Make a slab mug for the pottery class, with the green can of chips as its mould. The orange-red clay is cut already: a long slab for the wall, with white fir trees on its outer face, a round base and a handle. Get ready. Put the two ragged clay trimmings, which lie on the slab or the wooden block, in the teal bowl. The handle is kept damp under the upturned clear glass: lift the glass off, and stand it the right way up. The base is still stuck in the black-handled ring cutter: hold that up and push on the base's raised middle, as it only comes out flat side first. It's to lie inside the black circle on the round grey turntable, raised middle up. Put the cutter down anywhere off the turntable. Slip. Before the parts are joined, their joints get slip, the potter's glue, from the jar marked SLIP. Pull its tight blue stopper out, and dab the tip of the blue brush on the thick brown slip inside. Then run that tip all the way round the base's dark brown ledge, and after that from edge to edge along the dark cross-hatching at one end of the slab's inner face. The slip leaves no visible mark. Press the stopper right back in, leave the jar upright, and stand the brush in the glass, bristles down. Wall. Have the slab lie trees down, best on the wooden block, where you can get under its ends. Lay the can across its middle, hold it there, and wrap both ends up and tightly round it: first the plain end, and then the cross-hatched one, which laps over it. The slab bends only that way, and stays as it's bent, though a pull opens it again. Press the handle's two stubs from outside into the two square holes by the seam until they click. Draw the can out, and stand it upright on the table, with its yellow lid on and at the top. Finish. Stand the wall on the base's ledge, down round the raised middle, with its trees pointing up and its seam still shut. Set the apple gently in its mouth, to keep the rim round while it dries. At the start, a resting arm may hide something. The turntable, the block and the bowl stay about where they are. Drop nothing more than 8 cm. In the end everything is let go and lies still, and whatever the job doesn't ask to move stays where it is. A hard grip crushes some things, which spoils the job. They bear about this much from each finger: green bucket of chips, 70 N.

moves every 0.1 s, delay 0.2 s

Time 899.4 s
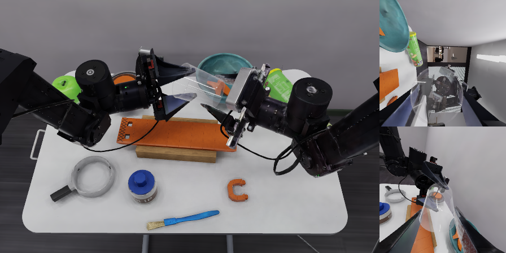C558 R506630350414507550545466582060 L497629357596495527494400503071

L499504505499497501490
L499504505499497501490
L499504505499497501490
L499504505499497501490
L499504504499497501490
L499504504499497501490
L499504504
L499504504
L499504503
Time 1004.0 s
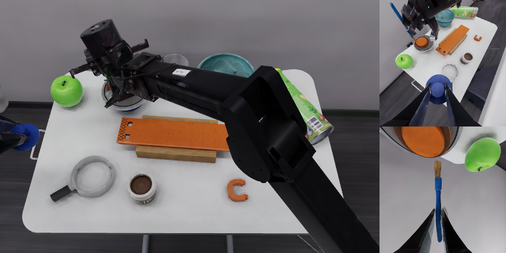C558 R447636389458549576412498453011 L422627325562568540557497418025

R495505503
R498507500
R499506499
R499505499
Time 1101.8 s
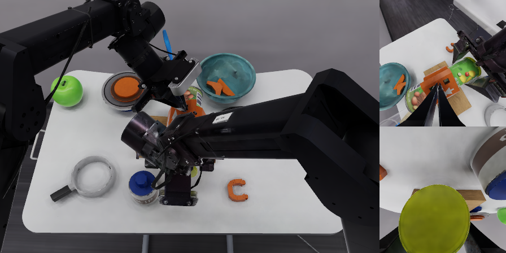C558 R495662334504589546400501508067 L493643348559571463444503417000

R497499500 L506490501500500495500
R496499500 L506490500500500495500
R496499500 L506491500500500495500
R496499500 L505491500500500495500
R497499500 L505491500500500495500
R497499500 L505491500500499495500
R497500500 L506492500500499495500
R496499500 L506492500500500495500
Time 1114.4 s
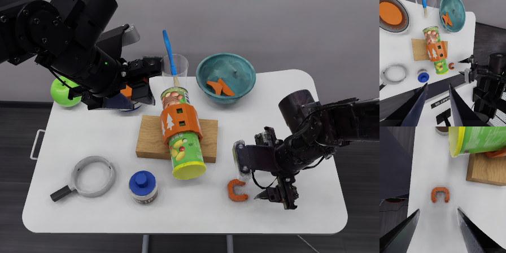C558 R532666316454589497493500600071 L478616336545587520589455492039

hold
hold
hold
hold
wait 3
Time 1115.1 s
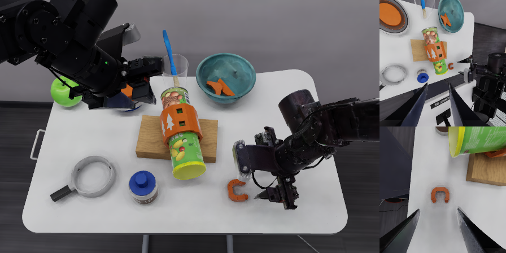C558 R532666316454589497493500600071 L478616336546586520589455492039

hold
R497506499
R494512499
R491518499
R491519500
R491517500
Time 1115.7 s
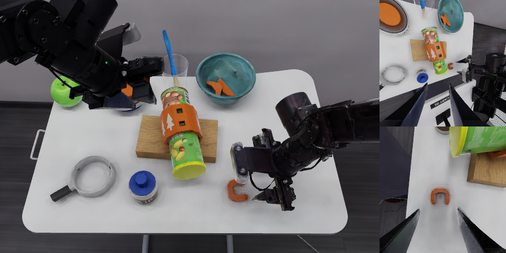C558 R531668316454589497493500600071 L478616336546586520589454492039

R493513500
R494510500
R495509500
R496509499
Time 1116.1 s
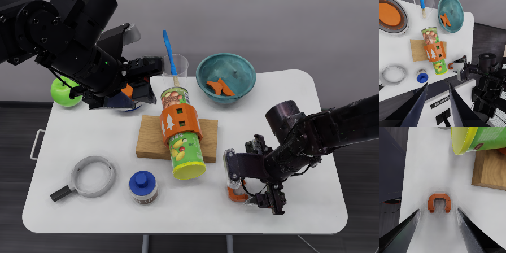C558 R528673316454589497493500600071 L478616336546586520589454492039

R496509499
R497506499
R497506499
R497507498
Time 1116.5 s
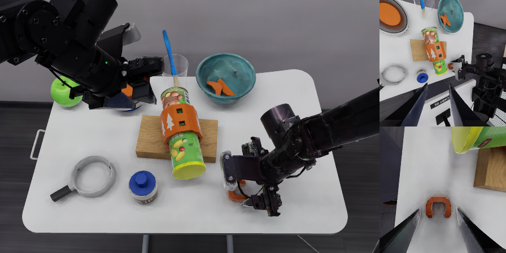C558 R526676316454589497493499600071 L478616336546586520589454492039

R498506498499500500460
R499503499500500500460
R500502499500500500473
R500502499500500500482
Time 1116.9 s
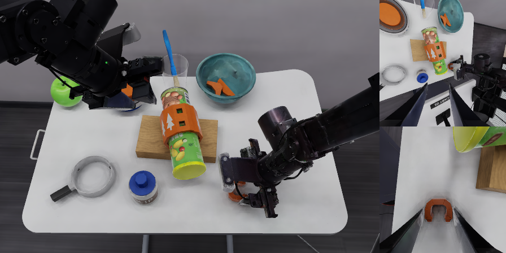C558 R526678316454589497493500600053 L478616336546586520589454492039

R500502499500500500482
R500502499500500500482
R500502499
R500502499
R500502499
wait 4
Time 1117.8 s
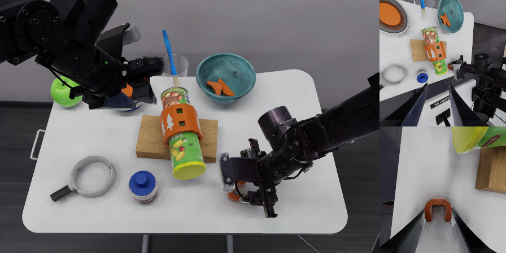C558 R525678316453588497493499600048 L478616336546586520589454492039

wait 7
R504494499
R509487499
R514475500
R516468500499500501490
R513470500
R505470500499500507490
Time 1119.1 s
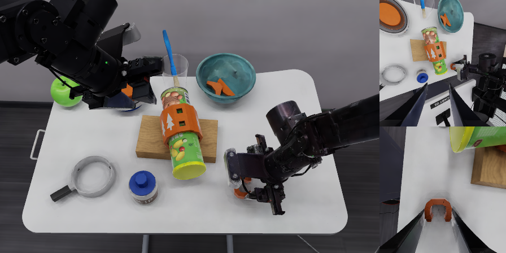C558 R529672317454589498494499600048 L478616336546586520589454492039

R498468503499500512490
R486469508499501518490
R476473510500502521490
R471475510500502523490
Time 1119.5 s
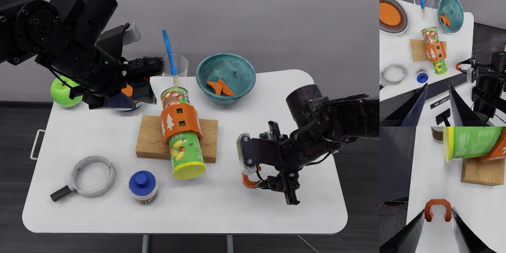C558 R531661319447585499496499600048 L478616336546586520589454492039

R471474513500503524490
R471474514500503524490 L511501500
R471473514500503524490 L523502500
R471473514500503524490 L531503502
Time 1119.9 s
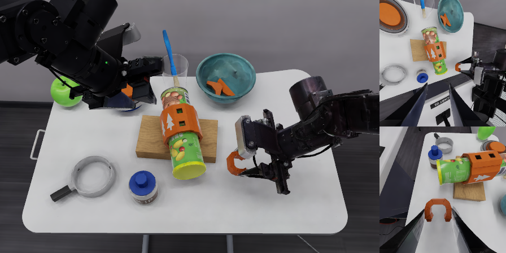C558 R522654322427568501499498600048 L479616336547586520588454492039

R471473513500503525490 L530504503
R471473513500503525490 L517503503
R471472514501502525490 L506503502
R473472514501502523490 L499502503
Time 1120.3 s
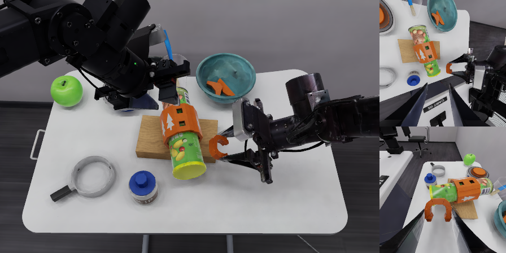C558 R512647327411546505505499600048 L489616335547586519588453491039

R477473513501502521490 L498502504
R482477510501501516490 L499502503
R486480508501501514490 L499502503
R488483506501500512490 L499502502
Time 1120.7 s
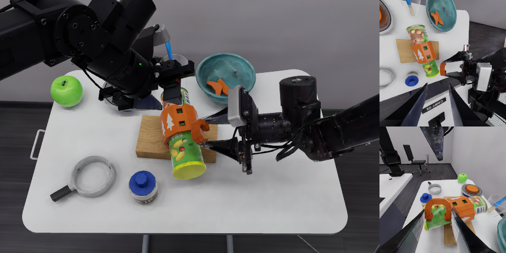C558 R503640332403522509509500600048 L490617335547586519588454491039

R490485505501500510490 L499502502
R491486504502500508490 L499502502
R492488504502500507490 L499502502
R494491503501501505490 L499502502
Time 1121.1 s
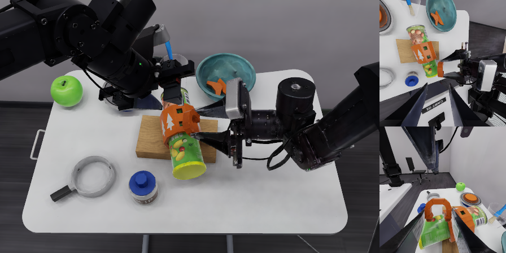C558 R499636334401509510510502599048 L490617335547586519588454491039

R495491504501501505490 L499501502
R495491504501501505490
R494491505502501506490
R496492504502501504490
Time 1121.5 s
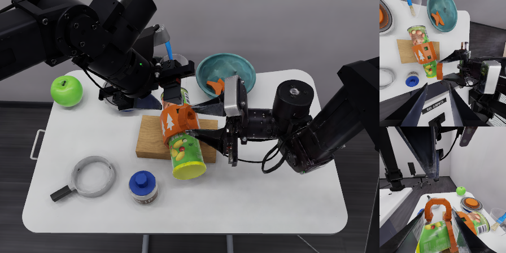C558 R496634334400503510510503600048 L490617336547586520588454492039

R498494503501501502490
R499496502
R500496502
R500496502
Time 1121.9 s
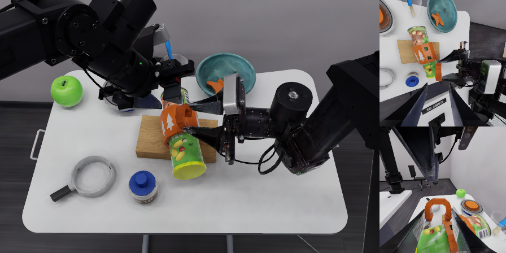C558 R495633335400499510510503599048 L490617336547586520589454492039

R500496502
R500496502
R500496502
R500496502
R500497501
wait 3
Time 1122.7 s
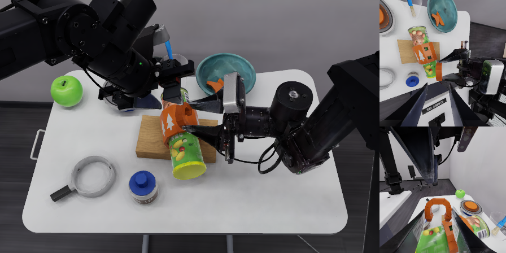C558 R495632335401499510510503599048 L490617336546586520589454492039

L503508502499499499500
L506514504
L506512503
L506510502500499498500
L507510502
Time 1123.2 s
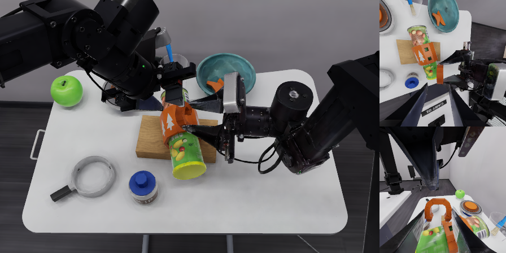C558 R495632335401499510510502599048 L490620337546587520589455493039

L507511502499499498500
L506509501
L506507501
L505505500
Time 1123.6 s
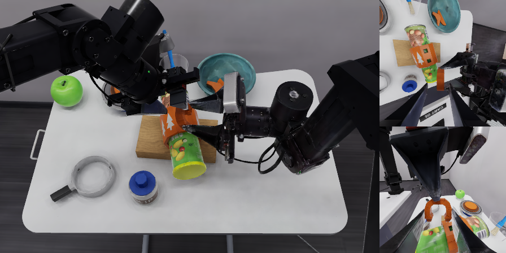C558 R495632335401499511510502599048 L492624338546586520588454494039

L505505500
L506506499
L506507499
L505505499500500498460
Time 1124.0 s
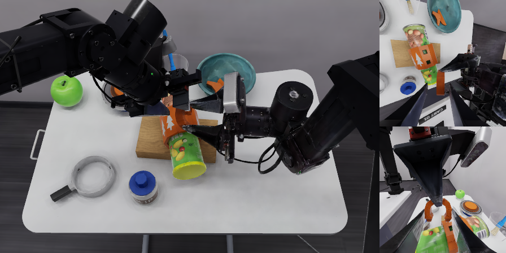C558 R495632335401499511510502599048 L493626339547586520588453495039

L503502499500500498460
L502500499500500498474
L499501500500500500486
L499501500500500500486
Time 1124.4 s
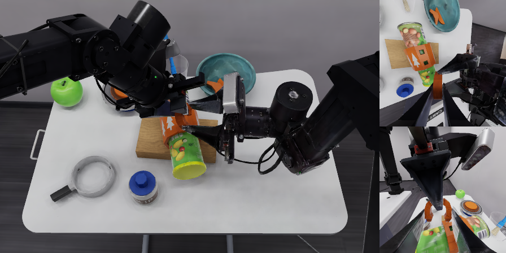C558 R495632335401499510510503599048 L495627338548585520587452494015

L499501500500500500486
hold
hold
hold
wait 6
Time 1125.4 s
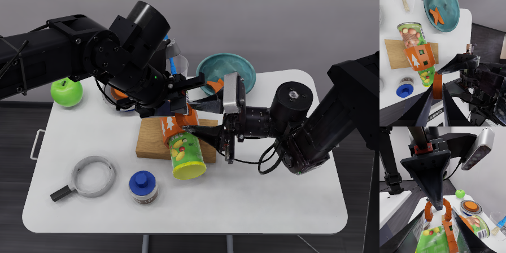C558 R495632335401499510510503599048 L495627338549585520587452494014

hold
R500500500501500500522
R500500500501500500522
R500500500500500500517
R500503499 L502497501
R500503499 L502497501
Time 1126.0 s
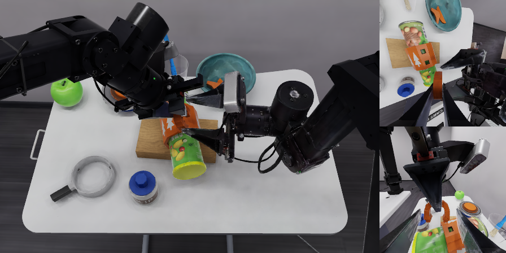C558 R495631336401498511511500599068 L494628338548586519588452494014

R500504499 L502497501
R500504499 L502498501
R500504499 L502498501
R500504499 L501498501
R500504498 L501498501
R500504498 L501498500
R500504498 L501498501
R500504499 L501498501
R507504498 L501498501
R515503497 L501498501
R526504495497501499518 L501499502500499502490
R532503494496502499518 L500500504500497505490
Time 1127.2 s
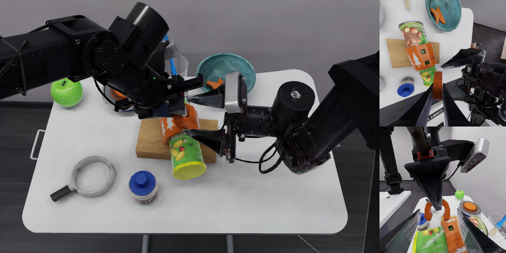C558 R497632335401498511511501599069 L494628338548586519588452494014

R523506493491504499511 L499504508500494510490
R513508493487506498500 L498506511499492514490
R504510494484509497500 L496507513499491517490
R502512497482511496500 L495507513498490519490
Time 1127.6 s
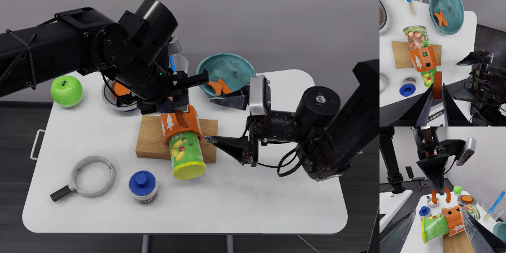C558 R506633334401500515515508598087 L495627341540589522591459497014

R499515496480512496500 L494508513498489520490
R499515496480512496500 L493508512498489520490
R499515496480511496500 L492509510499490518490
R500515496480511496500 L492510509499491517490
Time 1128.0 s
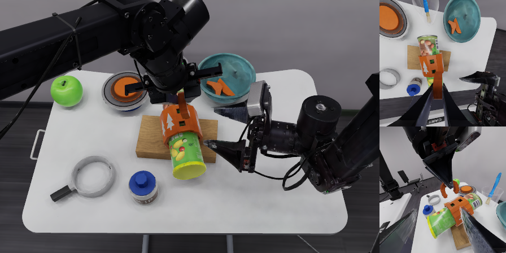C558 R507636332404509527528527592087 L495630347518595524598480508014

R500515495479511496500 L493514506499493512490
R500515494479512496500 L493518502499495508490
R500516494480512496500 L495515500500497504490
R500517494480511496500 L497512501
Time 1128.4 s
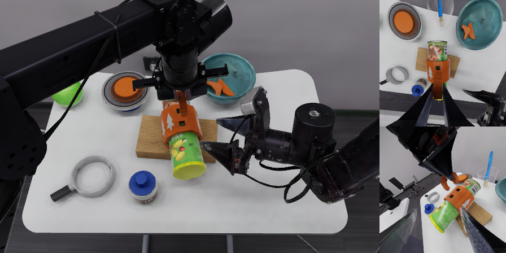C558 R506639330410521537543545578087 L494634351499597523599497517014

R500516494480511496500 L499507501
R500516493479511496500 L499503501
R501516493479512496500 L498501501
R501517493479512495500 L498501500
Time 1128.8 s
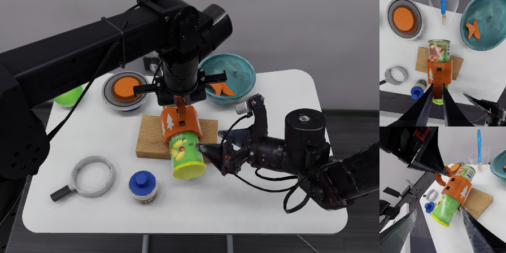C558 R506643328416534543555559559087 L493638351497597523598499518014

R501515493481511495500 L498501500
R501514494483510496500 L498501500
R501512495486507497500 L498501500
R501511495487507497500 L498501500
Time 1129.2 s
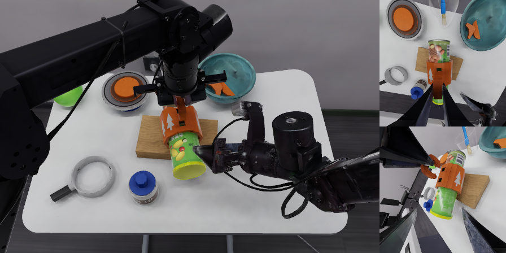C558 R505646326425548545564567536087 L494638351497597523598499518014

R500510495487507497500
R500509495489506497500
R501508496491505498500
R501507496492504498500
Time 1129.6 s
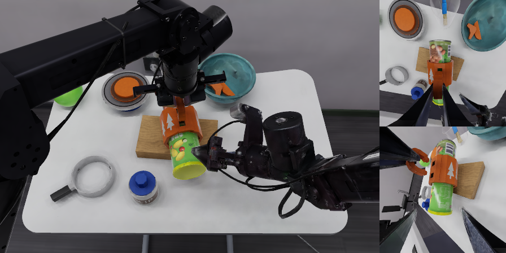C558 R505649325430557543569570520087 L493638351496597523598499519014

R500504498495503498500
R500503498
R501502499
R501502499
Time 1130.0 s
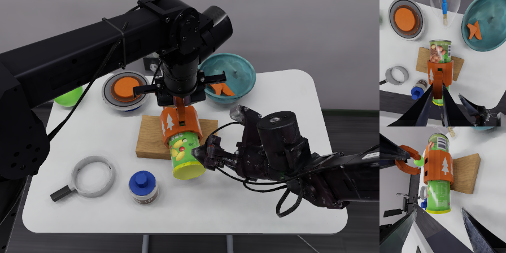C558 R505651324433561541571570511087 L493638351496597524598500519014

R500502499
R500502499
R500502499
R500502499
R500502499
R500502499
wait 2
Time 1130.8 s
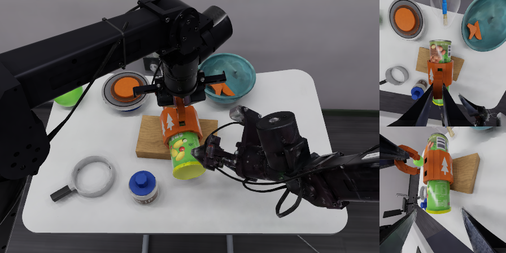C558 R505651324433562541571570510087 L493638351496597524598500519014

R495505502 L500501500
R490509505 L500503500501501501490
R484512509501502501500 L501504500
R481511512501503501500 L501504500
R482510511501503501500 L501503501502500500490
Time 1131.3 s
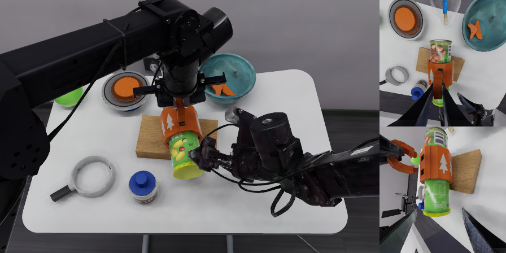C558 R502654325434563540572569510087 L493639350495597524598500519014

R489504508
R492504506 L500500501
R492504506
R492506506 L500499501
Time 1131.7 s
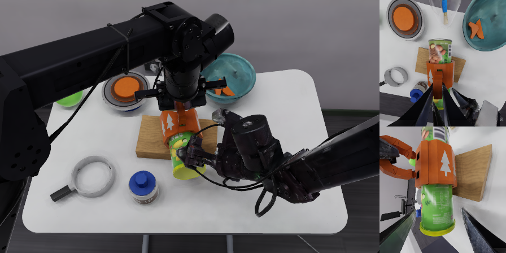C558 R497657328435563542572569508087 L493641350494597525598501518014

R493505505 L500499501501500500490
R494503505
R496502503
R496502503
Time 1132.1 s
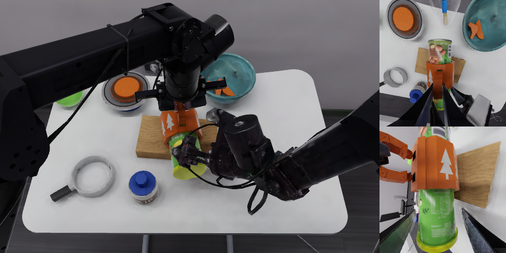C558 R494660330435563542572569508087 L493641350494597525598501518014

R495503504
R495503504
R498501502501501501463
R500500501501501500463
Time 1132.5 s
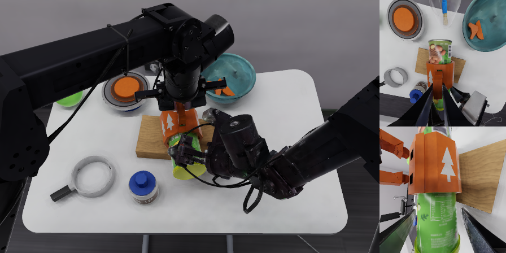C558 R492661331435563542572569508087 L493641350494596526598501518014

R500499501501501500476
R500500501500500500484
R501500501500500500484
R501500500500500500484
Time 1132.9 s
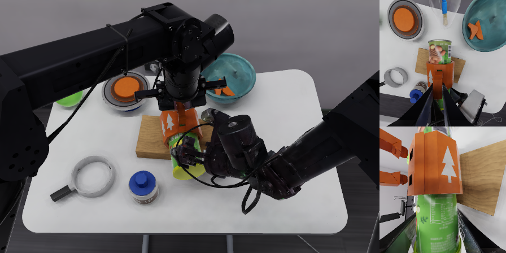C558 R492661331435562543572569508067 L493641350494596526598501518014

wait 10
L500501500
L500502500
L501504500500501501490
L500505500
L500506500
L500508500
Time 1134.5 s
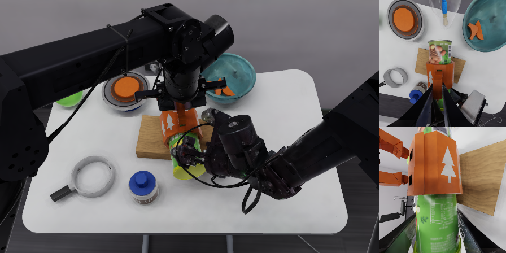C558 R492661331435562543572569509067 L493641350494596526598501518014

L500508500
L500509500
L500509499
L500509499
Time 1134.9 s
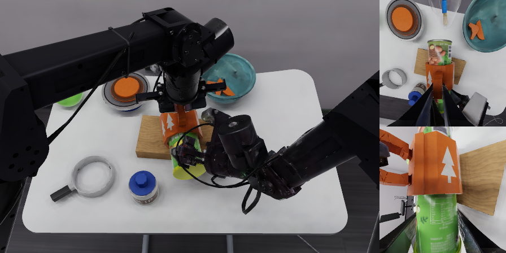C558 R492661331435562543572569509067 L493643351494596527598501518014

L500508499
L500508499
L500508499
L500508499
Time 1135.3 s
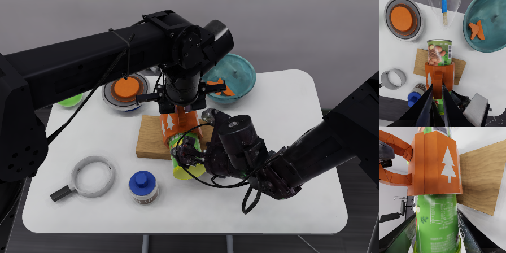C558 R492661331435562543572569509067 L493643351495596527598500518014

L500506499
L500505499
L500503499
L500502499
L500502500
L500502500
L500502500
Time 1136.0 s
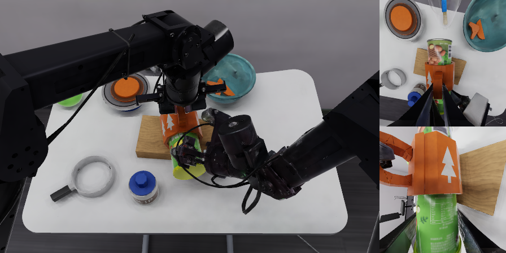C558 R492661331435562543572569509067 L493643350494596527598501518014

L500502500
L500502500
L500502500
L500502500
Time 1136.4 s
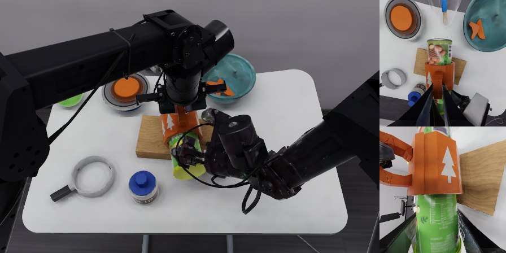C558 R492661331435562543572569509067 L493643350494596527598501518014

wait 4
R500500498
R501500495
R502500488
R503500483
R504499476
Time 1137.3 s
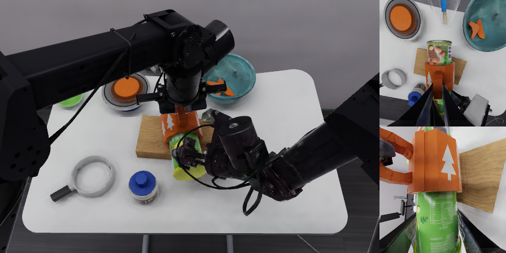C558 R492661329435562543572569509067 L493643350494596526598501517014

R504499472
R505498468
R506498465
R506497464
